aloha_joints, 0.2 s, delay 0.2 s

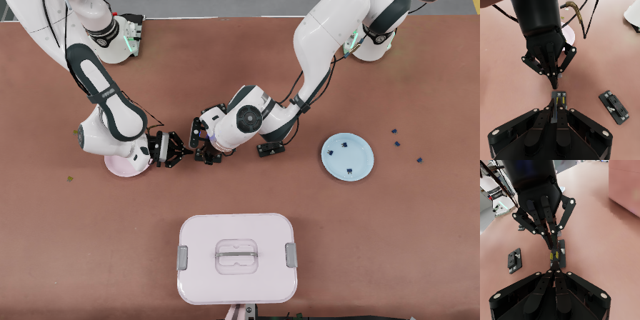R joints 7 30 16 -121 66 138 -112, 478 -180 55, -15 71 -69, 95 -9 -31, 1. L joints -39 54 -15 -76 -18 142 62, 481 -125 72, -12 -46 -88, -99 11 8, 10. Camera 869 28 1034, -35 -3 -94, -1 100 -2
[-0.675, 0.939, -0.256, -1.332, -0.321, 2.485, 1.089, 0.11, 0.122, 0.526, 0.275, -2.117, 1.148, 2.402, -1.961, 0.01]

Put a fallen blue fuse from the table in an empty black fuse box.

[-0.669, 0.910, -0.258, -1.376, -0.329, 2.487, 1.085, 0.11, 0.122, 0.526, 0.275, -2.117, 1.148, 2.402, -1.961, 0.01]
